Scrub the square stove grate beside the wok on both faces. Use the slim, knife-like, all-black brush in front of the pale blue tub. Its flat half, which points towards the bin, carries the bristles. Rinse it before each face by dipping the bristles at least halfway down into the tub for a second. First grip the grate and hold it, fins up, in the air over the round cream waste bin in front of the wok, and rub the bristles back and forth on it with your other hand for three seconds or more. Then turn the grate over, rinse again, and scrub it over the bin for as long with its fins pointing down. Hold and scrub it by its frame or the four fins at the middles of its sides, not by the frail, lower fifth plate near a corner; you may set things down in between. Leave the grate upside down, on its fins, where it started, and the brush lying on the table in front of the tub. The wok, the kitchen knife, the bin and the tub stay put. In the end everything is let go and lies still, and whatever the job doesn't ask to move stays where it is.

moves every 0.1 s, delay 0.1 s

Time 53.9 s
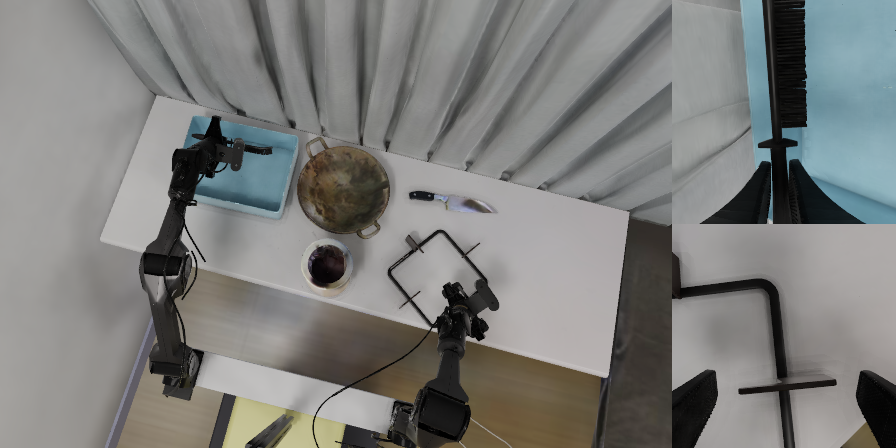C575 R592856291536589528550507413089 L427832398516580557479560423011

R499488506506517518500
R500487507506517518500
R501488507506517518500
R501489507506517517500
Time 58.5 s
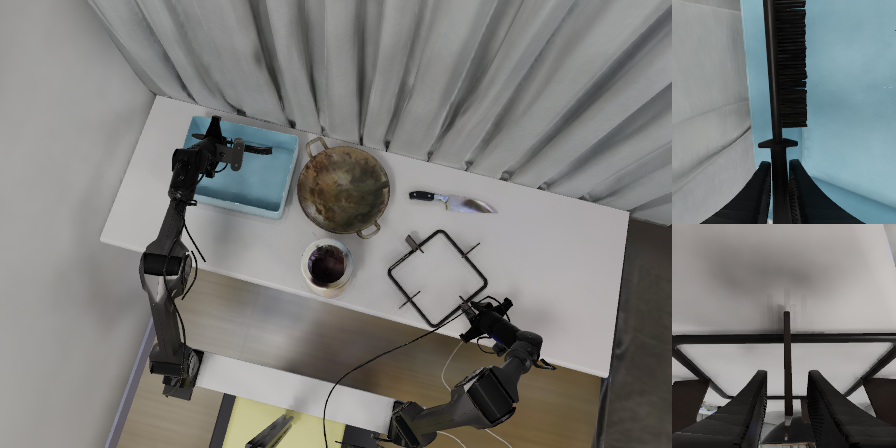C575 R591862291461578549420499440025 L427832398516580557479560423011

R498509503
R498510503
R498508502501499499475
R499505501501499499475
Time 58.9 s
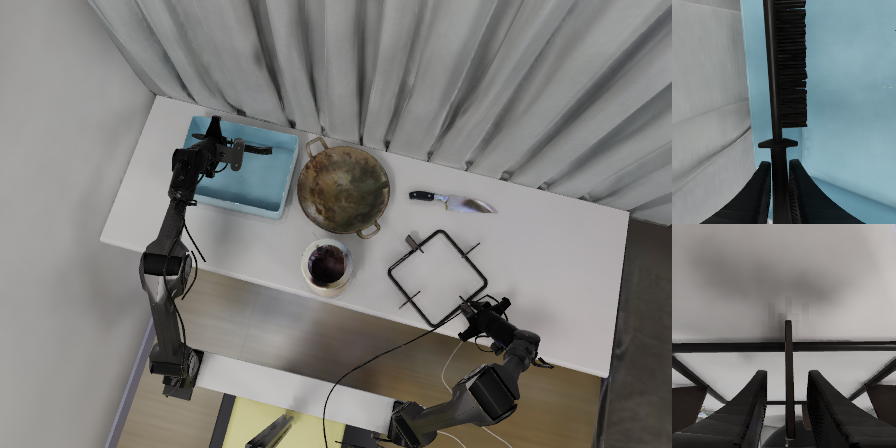C575 R591864292461578549420499440018 L427832398516580557479560423011

R499503501500498499489
R500503500
R500502500
R500502500
R500502500
R500502500
R500502500
R500502500
hold
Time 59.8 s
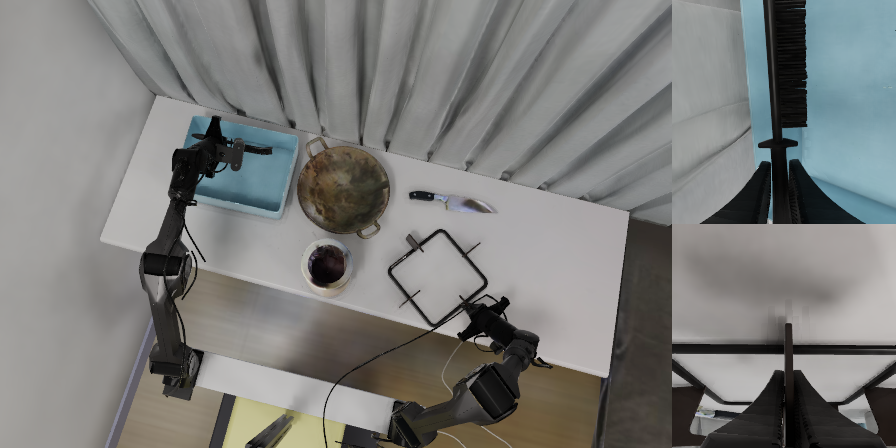C575 R591864292461578550421500439003 L427832398516580557479560423011

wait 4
R500491499502499496497
R500481500503499493497
R499467501506497486497
R500453503509495479497
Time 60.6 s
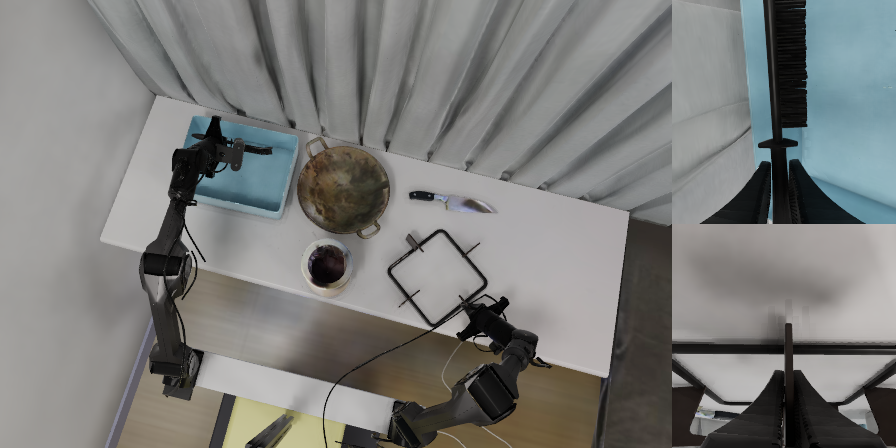C575 R590863292463579549421501439003 L427832398516580557479560423011

R501444504512492475497
R501441505513492475497
R500441507514493476497
R499440508515494477497
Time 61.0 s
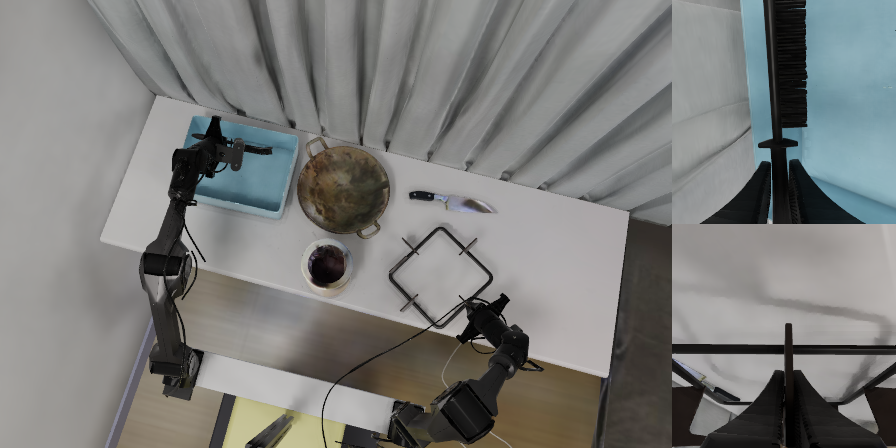C575 R590849291481583553432527432003 L427832398516580557479560423011

R500440510515495477497
R501440510515496476497
R503441511516497476497
R505441511516497476497
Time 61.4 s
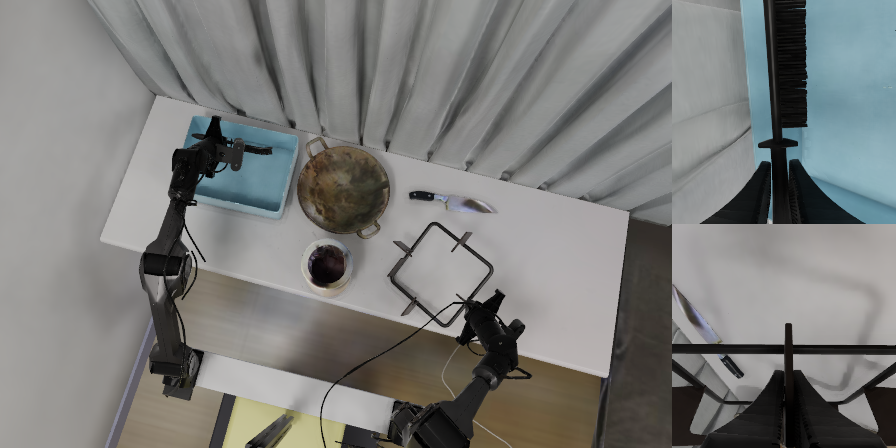C575 R587838292492581559446546429003 L427832398516580557479560423011

R506442512516498475497
R508442513516499474497
R510443513516499474497
R511443514517499474497
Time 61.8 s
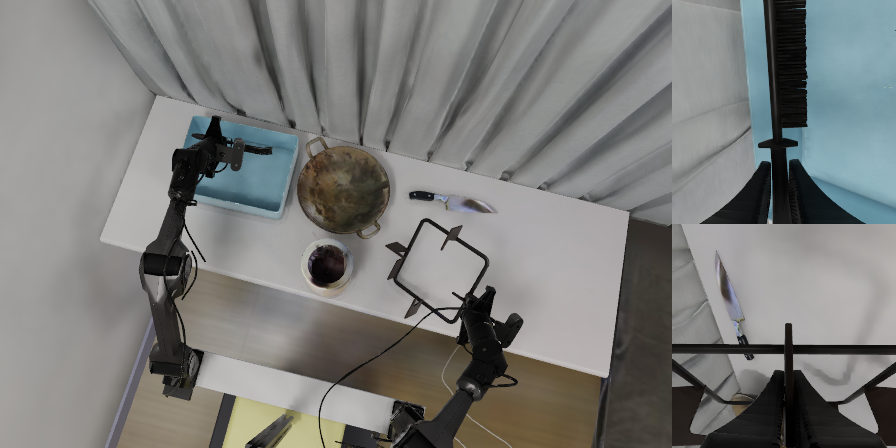C575 R584827293503576565467562429003 L427832398516580557479560423011

R513444515517500473497
R514445515517500472497
R515446516517500471497
R516446516518500471497
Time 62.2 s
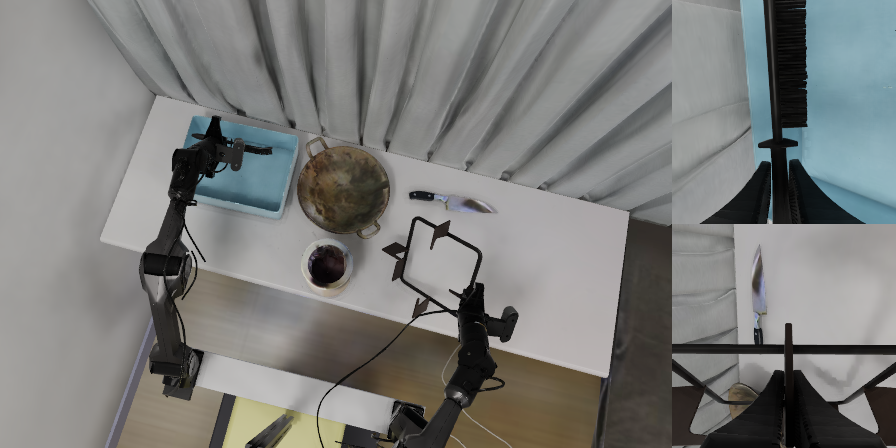C575 R582819296512569571493572431003 L427832398516580557479560423011

R516446517518500470497
R517445518519501470497
R517445518519501470497
R517445518519501469497
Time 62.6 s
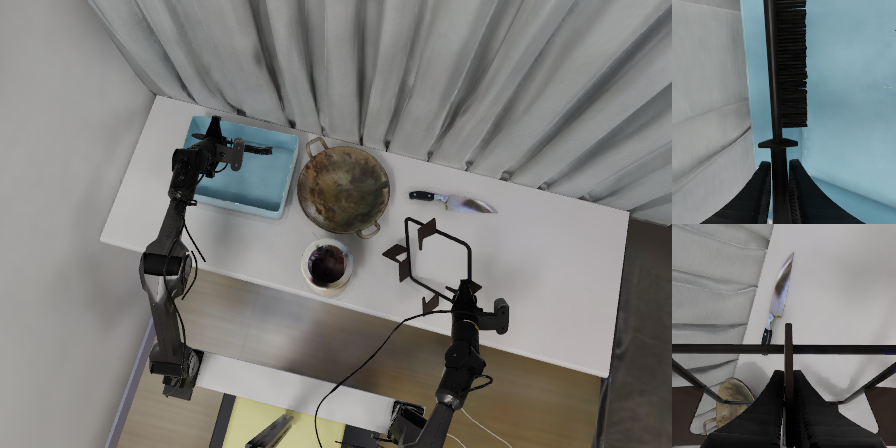C575 R580816299519563576519573435003 L427832398516580557479560423011

R517445518520501469497
R517444519521500468497
R516443520522500468497
R516443521522499467497
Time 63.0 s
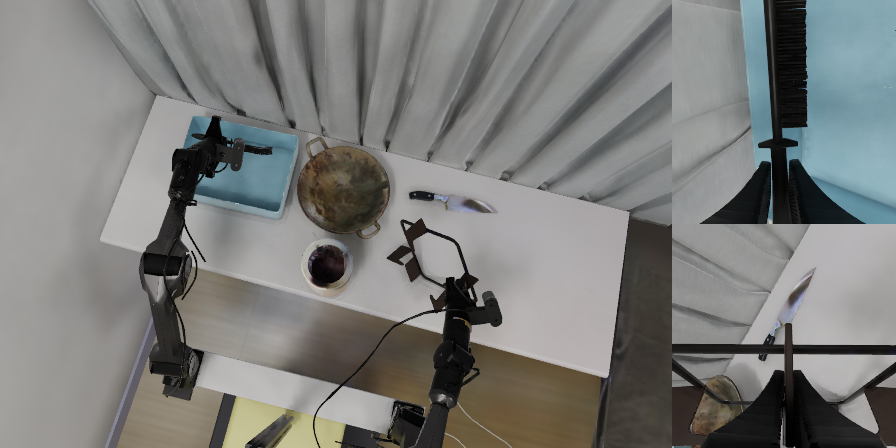C575 R578816302524557579539569439003 L427832398516580557479560423011

R515445521521499466497
R514447521521499466497
R514449520520499466497
R514450519521499467497
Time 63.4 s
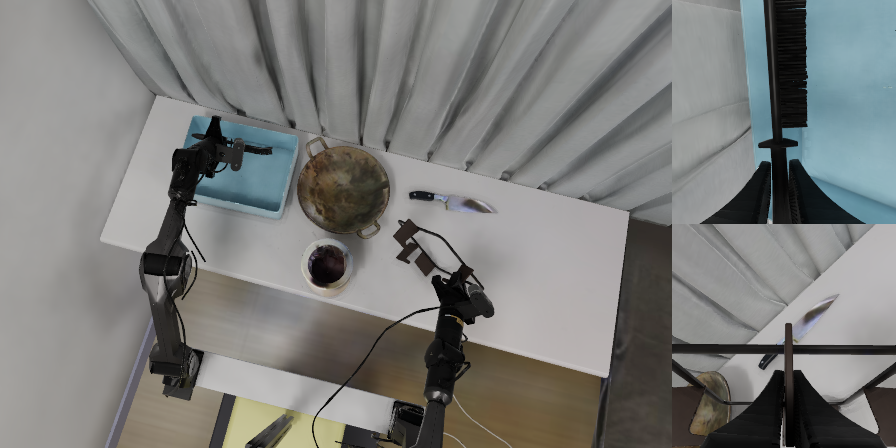C575 R576815306528546584563557448004 L427832398516580557479560423011

R512447518522499467497
R510443517523498466497
R508443517523497466497
R506443518523496466497
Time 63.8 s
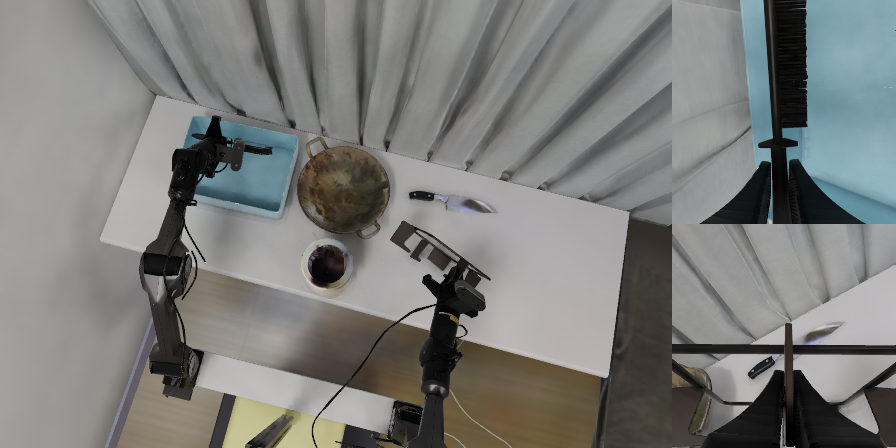C575 R576816309531537588579541455003 L427832398516580557479560423011

R504451519522495465497
R502460520519493464497
R501468519517493465497
R500475517515493467497
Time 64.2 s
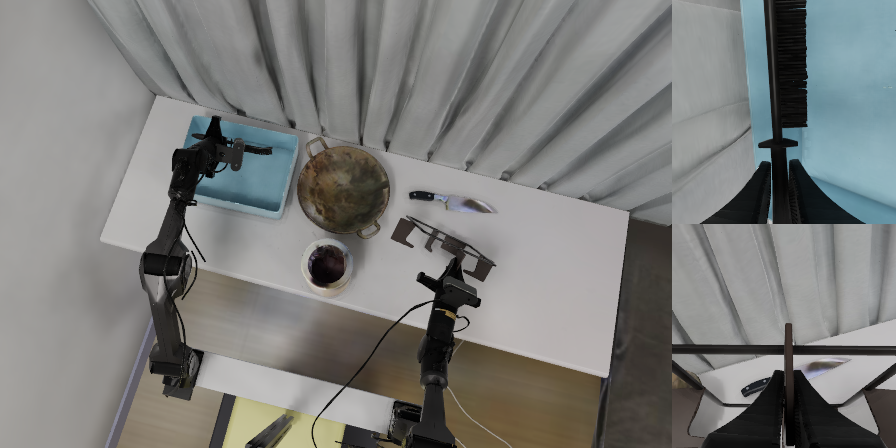C575 R576814314531523592591523464003 L427832398516580557479560423011

R501478513513495472497
R503482507512497480497
R505484503511499486497
R506486501510500490497
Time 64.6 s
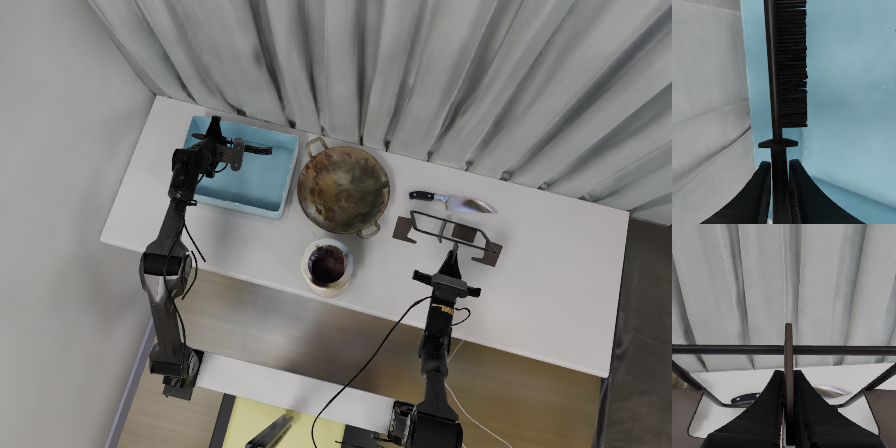C575 R574815319527513595596505472003 L427832398516580557479560423011

R506487500509501492497
R506489500508501493497
R506492500508501493497
R506493499507501494497
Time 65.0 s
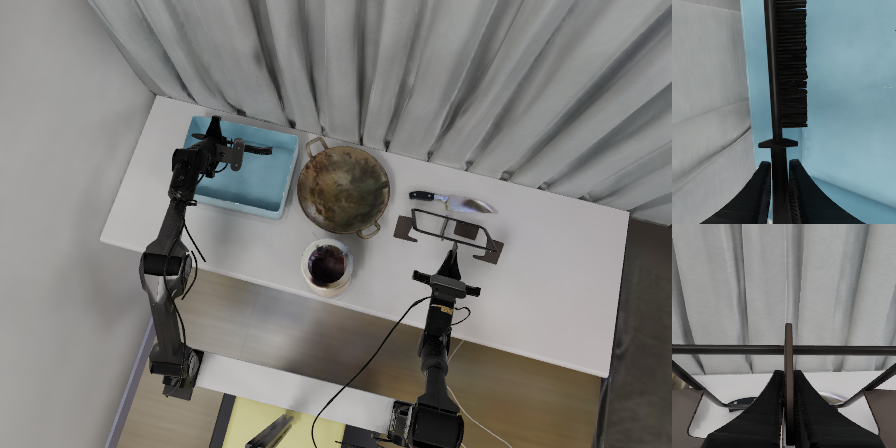C575 R575816319527509596596503473003 L427832398516580557479560423011

R506492499506501494497
R506491498506501495497
R506490498505501495497
R505490498505501495497
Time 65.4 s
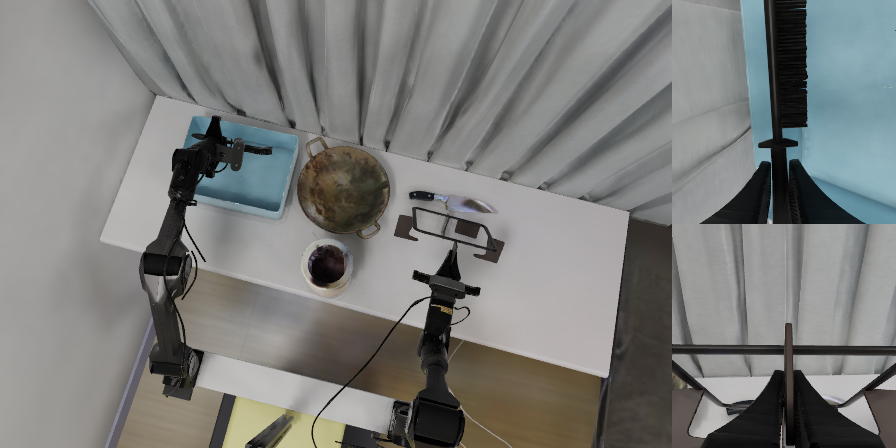C575 R575816319527507596596503473003 L427832398516580557479560423011

R505490499505501495497
R505490498505501495497
R505490499504501496497
R505490499504501496497
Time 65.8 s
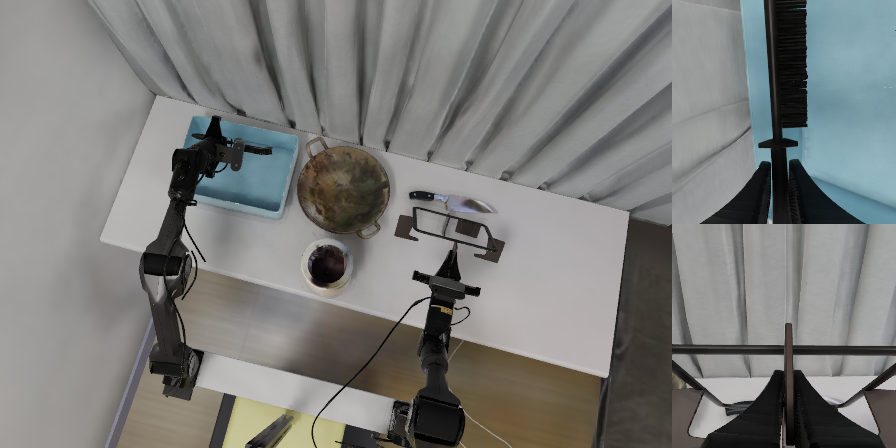C575 R575816319527506596596502473003 L427832398516580557479560423011

R504490499504501497497
R503490499504500498497
R501490500503500499497
R500491501503500499497
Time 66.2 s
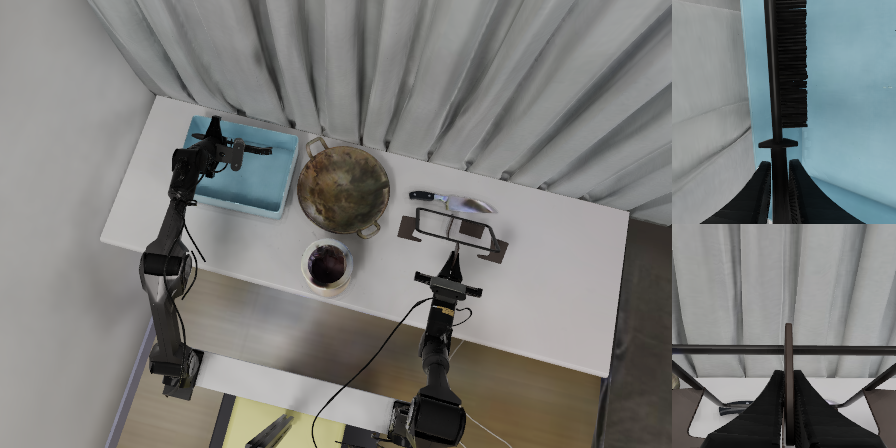C575 R576816319528506596596500472003 L427832398516580557479560423011

R499491501503500500497
R499491501503500500497
R498492501503500500497
R499492501
R499492501
R499493501
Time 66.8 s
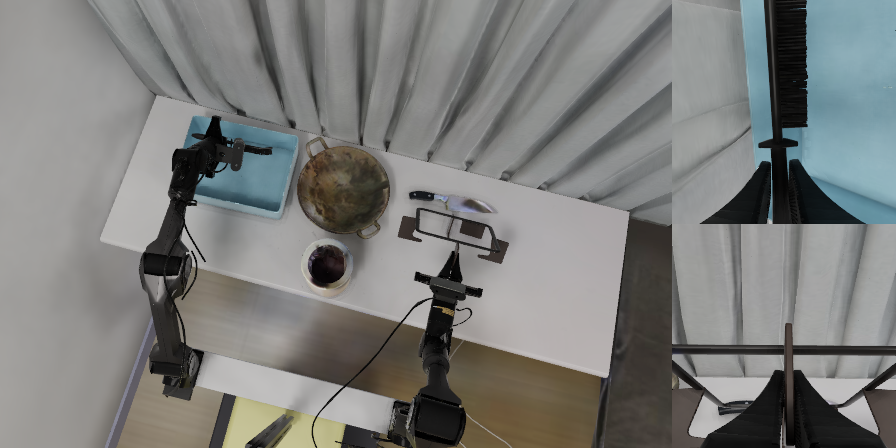C575 R576816319528506596596499472003 L427832398516580557479560423011

R499493501
R499493501
R499494501
R499494501
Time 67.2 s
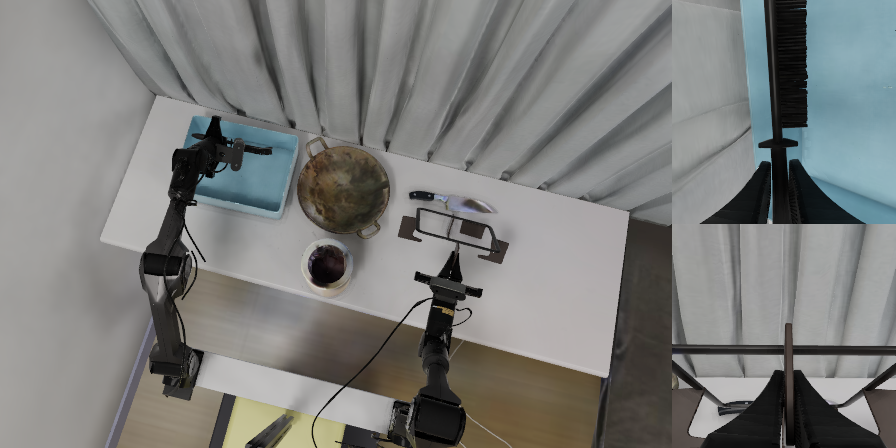C575 R576816319528506596596499472003 L427832398516580557479560423011

R500494501
R500494501
R500495501
R499495501
R500495501
R500495500
R500495500
R500496500
R500496500
R500496500
R500496500
R500496500
R500496500
R500497500
R500498501
R500498501
R500498501
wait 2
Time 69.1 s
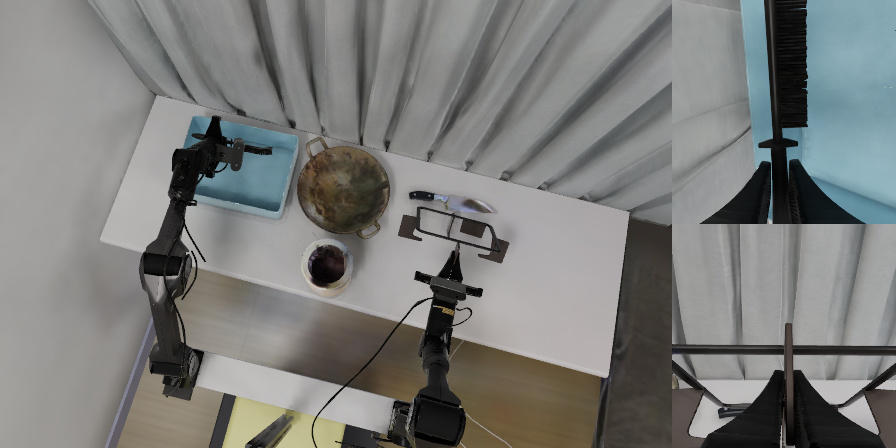C575 R576816319528505596596500472003 L427832398516580557479560423011

hold
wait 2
R499508498499500500506 L500500500500500500506
R499516496498500500500
R497526487494500501500
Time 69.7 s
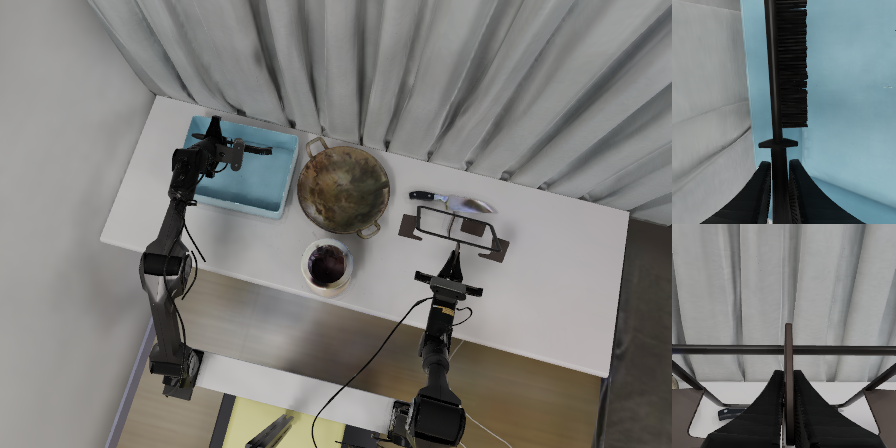C575 R576816319528504596596500472004 L427832398516580557479560423011

R494535478491500502500
R492541470486500504500
R490549464481500505500
R490559462475500507500
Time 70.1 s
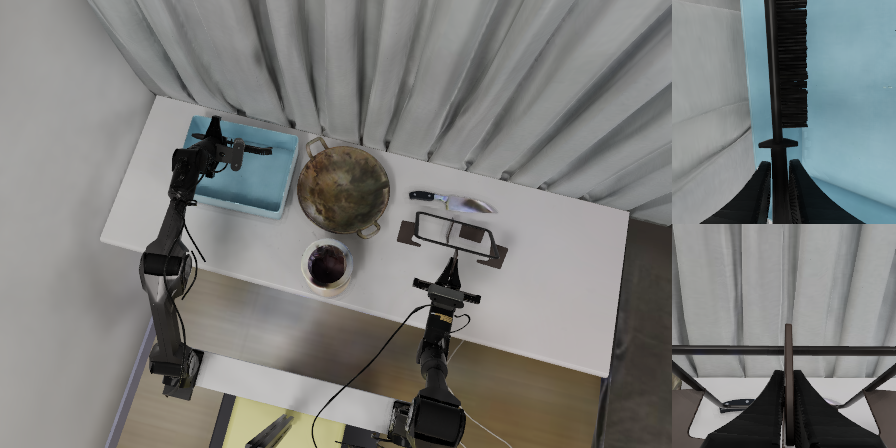C575 R575817313528504596596500472003 L427832398516580557479560423011

R489568461469500508500
R492567470470500508500
R492575468466500509500
R493571473469500508500
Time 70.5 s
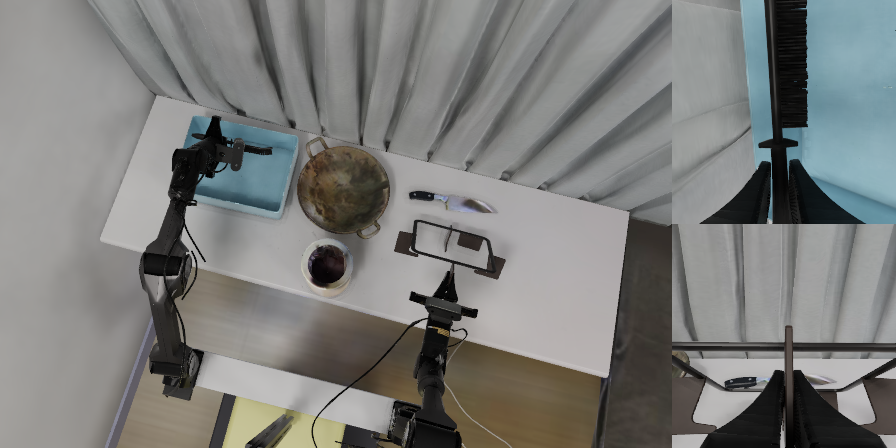C575 R573819306528512595596500472004 L427832398516580557479560423011

R493570475471499508500
R492579469466500509500
R491577471467499509500
R492575474468499508500
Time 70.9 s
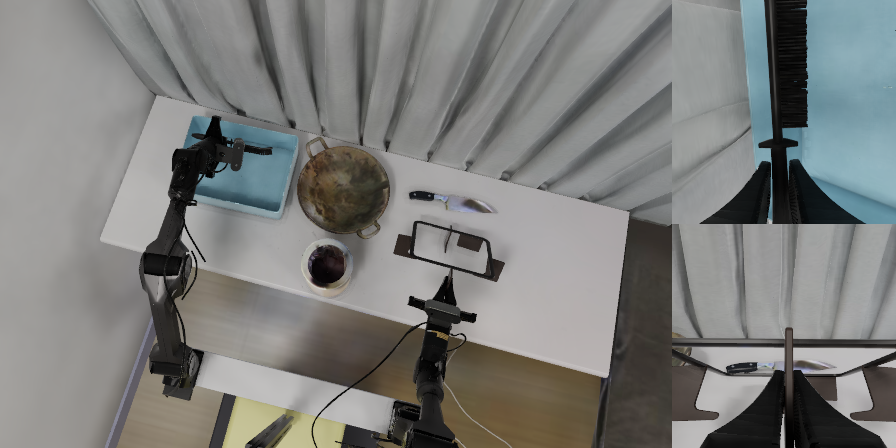C575 R572822303528519594596500472003 L427832398516580557479560423011

R493570477471499508500
R491579469465500509500
R491578469466500509500
R492576471468500508500
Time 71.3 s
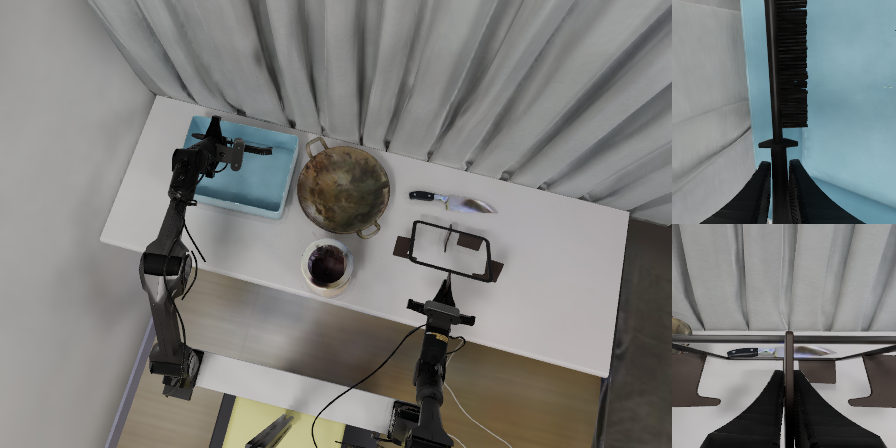C575 R571826301527526593596500472004 L427832398516580557479560423011

R493568474472500507500
R494562476474499506500
R491575468467499508500
R491574468468499508500
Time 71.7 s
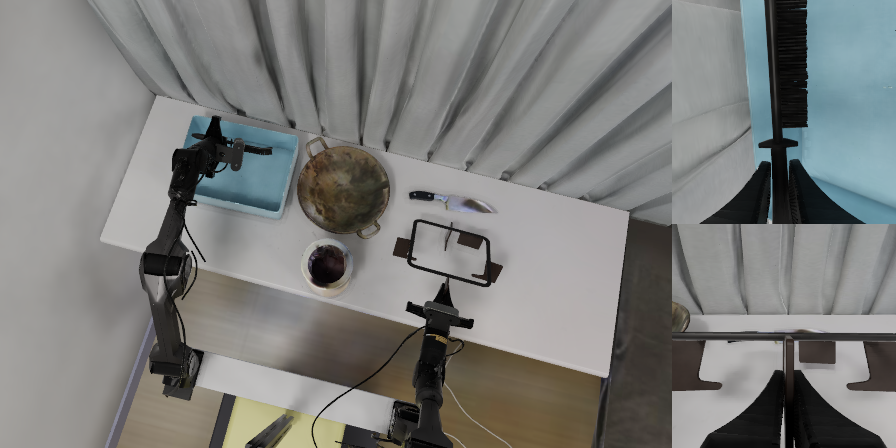C575 R571829300527531591596500472003 L427832398516580557479560423011

R490577464465500509500
R492561470471500507500
R491564469471500508500
R491569465469500508500
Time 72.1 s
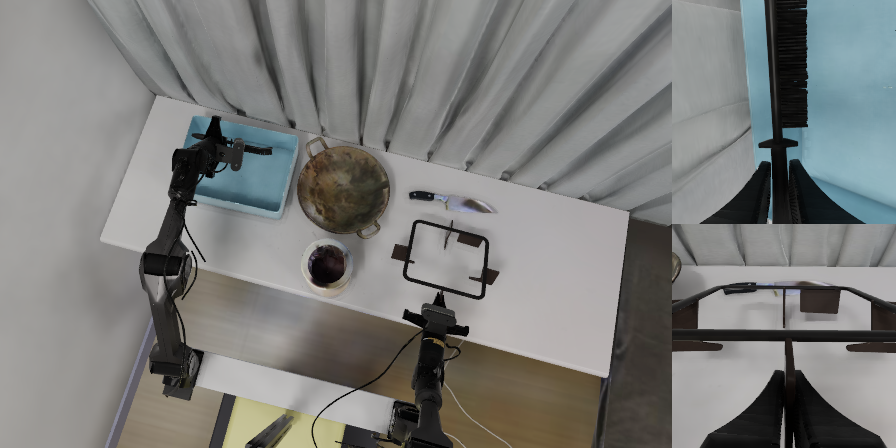C575 R569840295525548584596500472004 L427832398516580557479560423011

R491570464470500508500
R490573462469500508500
R490573462470499508500
R491560467475499507500
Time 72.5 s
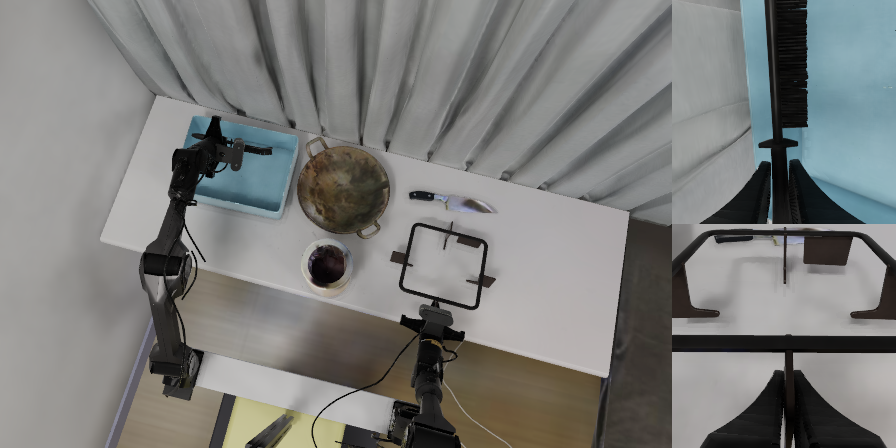C575 R568855290522564573596499472004 L427832398516580557479560423011

R492551469478500506500
R492546470479500505500
R492541471481499505521
R493535472483499504521
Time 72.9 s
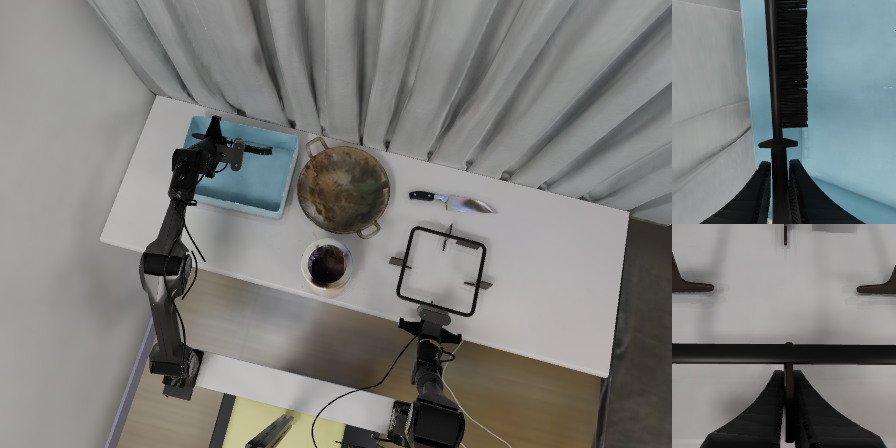C575 R568862288520570569596499472007 L427832398516580557479560423011

R493529474485500504512
R493527473485500504500
R493527473484500504500
R493528473484500504500
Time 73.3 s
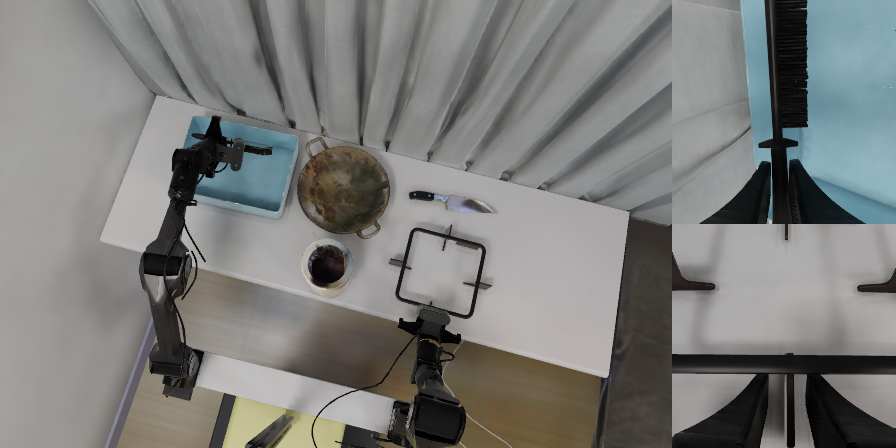C575 R567863288520571568596499473023 L427832398516580557479560423011

R491512467486500504500 L500504500
R490494464489500503500 L500508500499500500500
R491478465492500502500 L500511500
R493484473493500502500 L500509500
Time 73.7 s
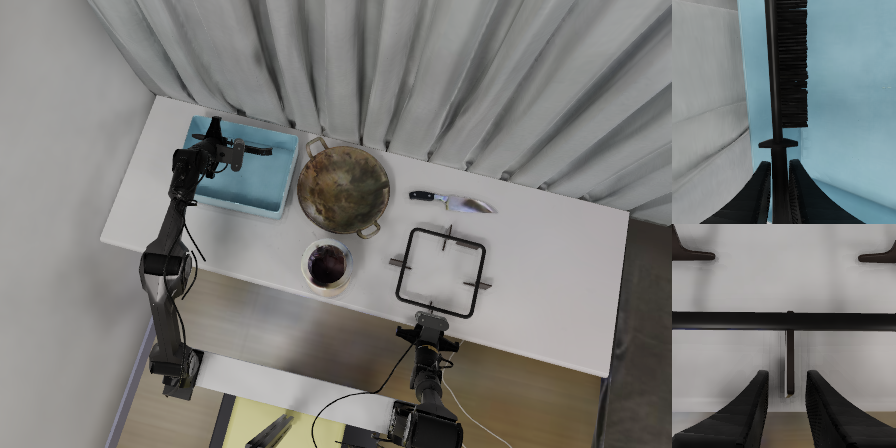C575 R565862281518576563596499473023 L427833398516580557479559422011

R496482481493500502500 L500514501498500500500
R500475489493500501500 L501519501
R503466494493500501500 L501523501497500501500
R503477494493500501500 L501517501
